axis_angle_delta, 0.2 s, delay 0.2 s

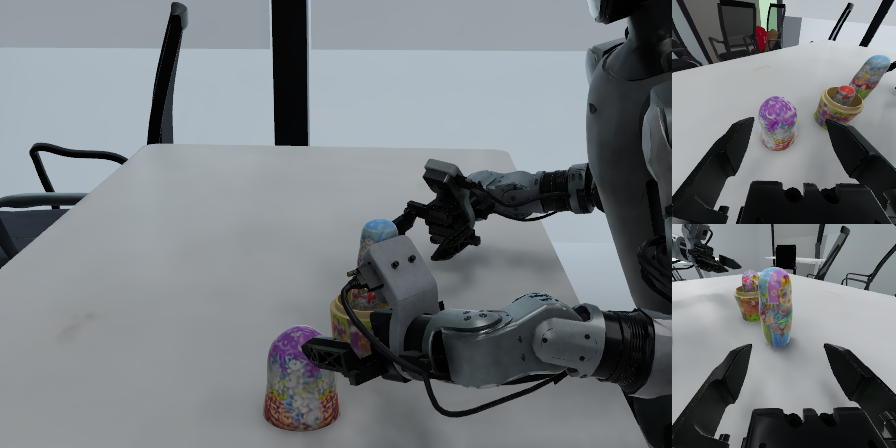R 240 -172 59, 60 77 -22, 78 -62 -2, 81. L 299 169 97, 67 -69 -28, -72 -70 2, 80. Camera 247 907 460, 8 -94 -32, -100 -8 0

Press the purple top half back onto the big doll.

right position: 0.0 0.0 0.0; rotation: 0.88 -0.19 -0.44 0.1; gripper: 8.2
left position: 0.3 1.9 -0.6; rotation: -0.06 -0.34 0.94 3.9; gripper: 8.2
